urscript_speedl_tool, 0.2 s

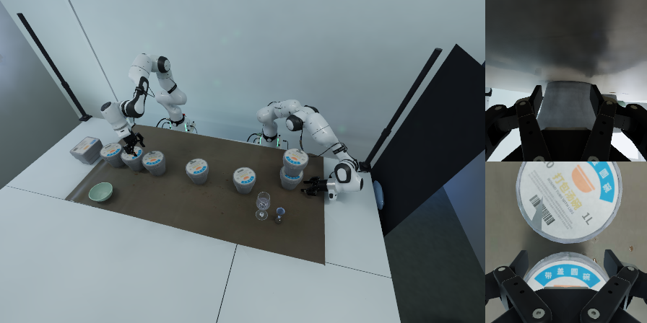R -669 1002 1008, 25 97 -6, -26 0 -97, 88. L 396 1145 834, -74 56 37, -42 5 -91, 64. Camera 1171, 0 74 68, 100 0 0

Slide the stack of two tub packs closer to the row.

speedl(in_tool([0.000, 0.000, 0.000, 0.00, 0.00, 0.00]), a=5) # right
rq_move(0) # right
speedl(in_tool([-0.001, -0.001, 0.002, 0.01, 0.00, -0.02]), a=5) # left
rq_move(68) # left
